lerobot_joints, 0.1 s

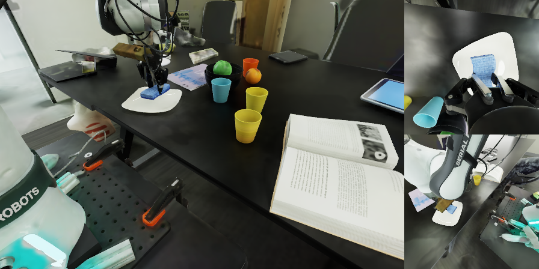R joints -4 41 37 -116 -43 143 55, 493 325 63, 3 0 -100, -12 99 0, 47. Camera 53 -309 395, 60 54 -59, 66 -75 0
{"j1.pos": -4.0, "j2.pos": 41.4, "j3.pos": 36.8, "j4.pos": -115.6, "j5.pos": -43.3, "j6.pos": 143.1, "j7.pos": 55.2, "grip.pos": 53}

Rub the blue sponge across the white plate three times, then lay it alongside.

{"j1.pos": 0.0, "j2.pos": 45.3, "j3.pos": 36.0, "j4.pos": -110.1, "j5.pos": -41.5, "j6.pos": 140.2, "j7.pos": 58.8, "grip.pos": 8}
